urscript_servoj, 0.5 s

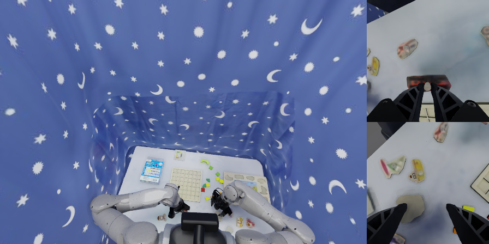R joints -62 -26 40 -125 -11 12 81, 231 -155 70, -19 25 -95, 79 62 1, 64. L joints 38 -34 -7 -132 39 -32 -67, 222 59 68, -3 -26 -96, 31 91 -26, 10. Camera -58 62 1242, 64 2 -77, 5 -100 2
servoj([-1.0893, -0.4491, 0.6914, -2.1795, -0.1960, 0.2078, 1.4130]) # right
rq_move(58) # right
servoj([0.6641, -0.5857, -0.1278, -2.2986, 0.6856, -0.5661, -1.1705]) # left
rq_move(224) # left

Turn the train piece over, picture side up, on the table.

servoj([-0.9498, -0.4649, 0.4240, -2.3026, -0.4985, 0.3537, 1.5050]) # right
rq_move(44) # right
servoj([0.5440, -0.8263, 0.0696, -2.2798, 0.6391, -0.4130, -1.4973]) # left
rq_move(246) # left
